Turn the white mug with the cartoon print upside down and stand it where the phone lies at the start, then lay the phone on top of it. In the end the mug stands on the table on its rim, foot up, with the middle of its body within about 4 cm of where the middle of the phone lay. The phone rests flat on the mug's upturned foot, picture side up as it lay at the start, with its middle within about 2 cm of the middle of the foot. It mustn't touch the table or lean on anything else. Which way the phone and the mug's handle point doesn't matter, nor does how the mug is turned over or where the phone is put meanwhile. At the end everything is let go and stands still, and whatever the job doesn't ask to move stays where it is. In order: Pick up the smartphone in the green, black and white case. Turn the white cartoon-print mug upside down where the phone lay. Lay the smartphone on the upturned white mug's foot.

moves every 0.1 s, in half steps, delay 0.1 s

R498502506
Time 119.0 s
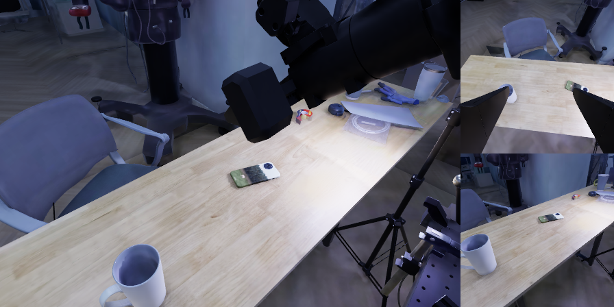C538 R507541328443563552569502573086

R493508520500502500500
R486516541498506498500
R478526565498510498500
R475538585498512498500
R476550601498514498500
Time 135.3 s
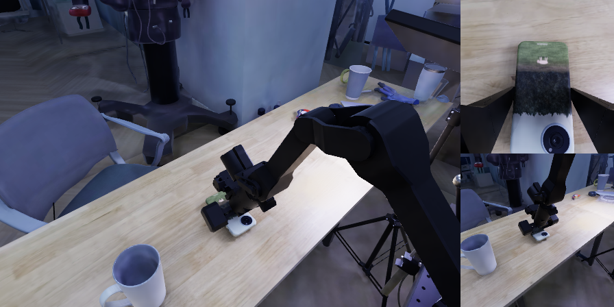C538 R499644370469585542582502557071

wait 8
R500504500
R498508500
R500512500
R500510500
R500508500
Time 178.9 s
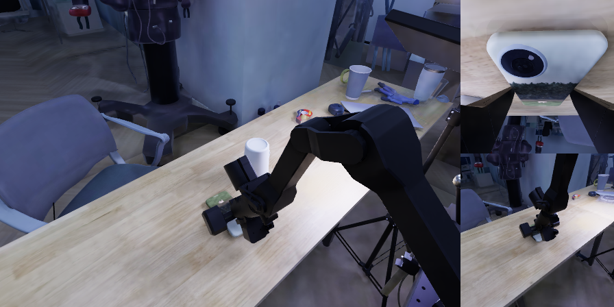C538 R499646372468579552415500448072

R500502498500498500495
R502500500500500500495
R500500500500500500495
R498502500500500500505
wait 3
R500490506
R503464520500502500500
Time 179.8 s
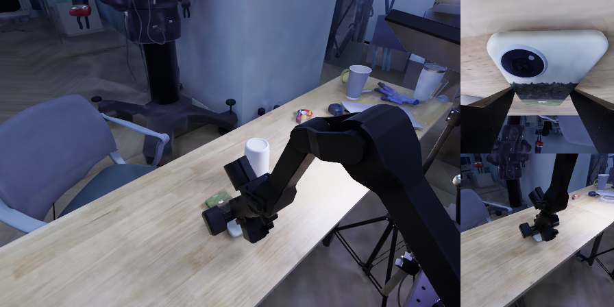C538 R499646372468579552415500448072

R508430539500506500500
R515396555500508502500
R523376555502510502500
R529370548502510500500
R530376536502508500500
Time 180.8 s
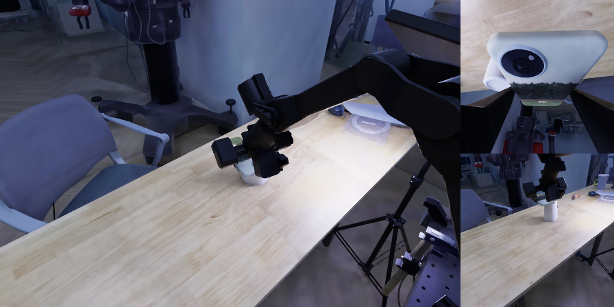C538 R508608387473580554410499456072

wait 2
R505498514502504500500
R519504551500510500500
R541508590500518500500
R560512608500522500500
R561516596502520500500
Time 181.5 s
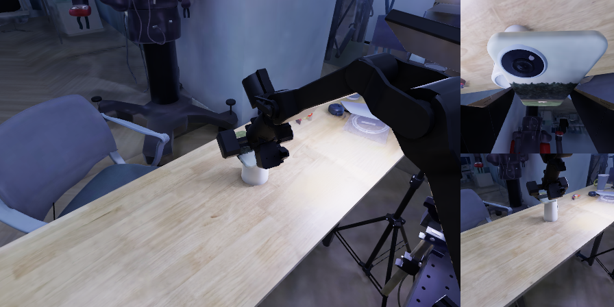C538 R512609399477579556407499463072

R543512563502512500500
R518506527
R502500504
hold
hold
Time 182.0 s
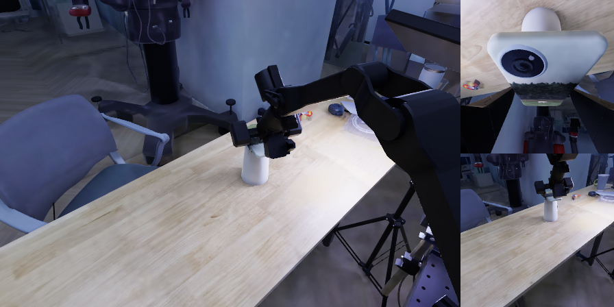C538 R520612410482579558404500470072

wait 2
R500504500
R502508502
R498510500
R500510500
R498508500
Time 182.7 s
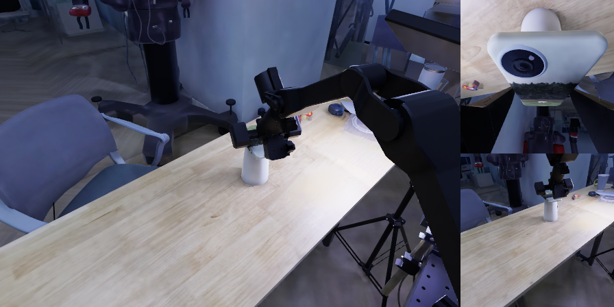C538 R519613410482579558404500470072

R500510500
R500510500
R500506500
hold
R500504498
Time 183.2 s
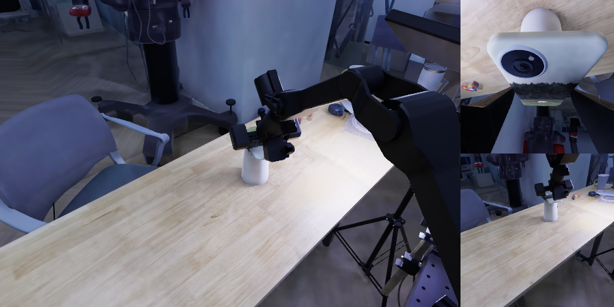C538 R519614410482579559404500470072

R502504500
hold
R500504498
hold
R500504498
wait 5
R500502500498500500514
R500500500500500500514
R500500500500500500509
hold
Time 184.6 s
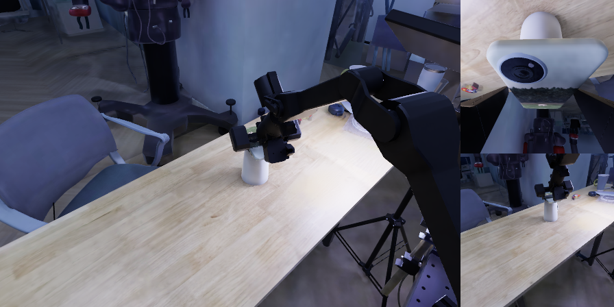C538 R520615409482579558404500470087

R498494502
R498496502
hold
R502488494
R505478490
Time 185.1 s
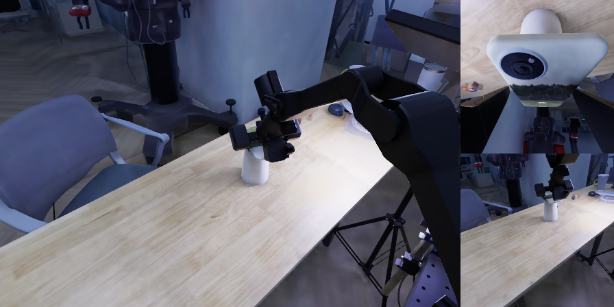C538 R520614409482579558404500470085

R507476486
R503478486
R503478486
R503476486
R505474486
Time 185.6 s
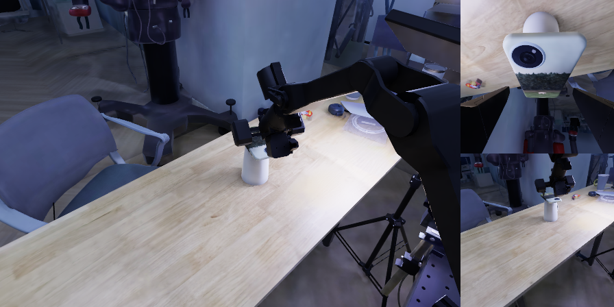C538 R521607406482579559404500470085

R503474488
R502488492
R500496496
hold
hold
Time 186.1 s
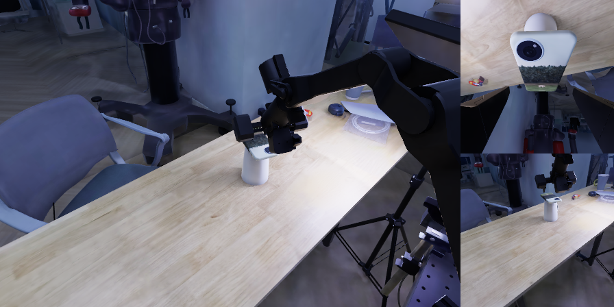C538 R521604405482579558404500470085

hold
hold
hold
hold
hold
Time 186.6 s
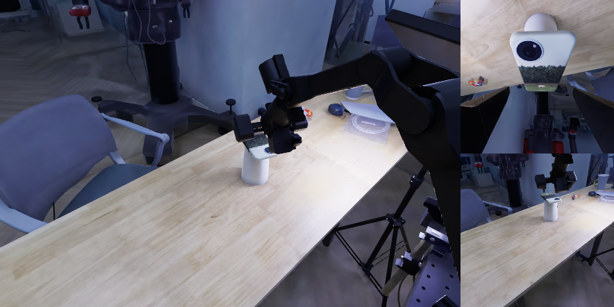C538 R521604405482579558405500470085

hold
hold
hold
hold
hold
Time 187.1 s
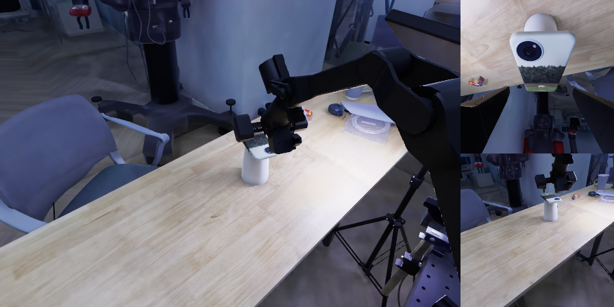C538 R521604405482579558404500470085

hold
hold
hold
hold
hold
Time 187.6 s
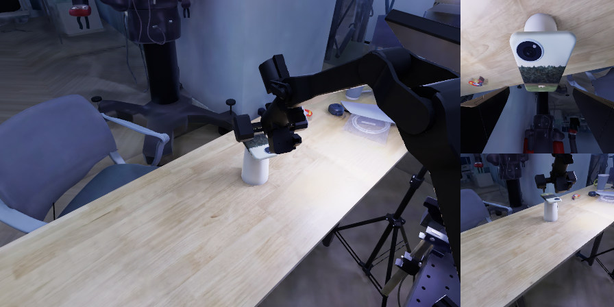C538 R521604405482579558404500470085

done
